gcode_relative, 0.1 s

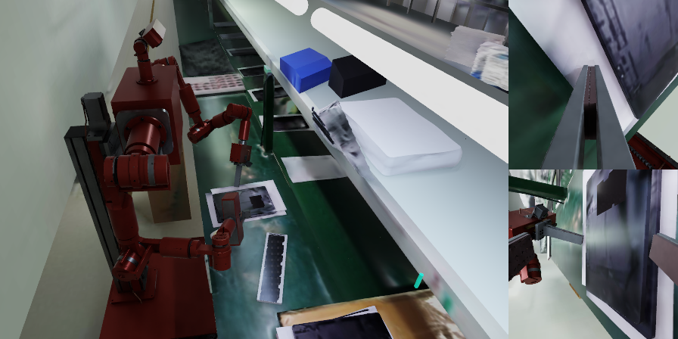R 274 -121 71, 28 89 -36, 5 -39 -92, 93. L 279 78 27, -21 -49 -85, -35 -77 53, 0. Camera 184 -1124 925, 12 82 -56, 99 -14 0

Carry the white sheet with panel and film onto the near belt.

T1 G91 G1 X0.1 Y0.7 Z0.1 A0.0 B-0.2 C0.1 S94.0
T2 G91 G1 X0.0 Y0.1 Z-0.5
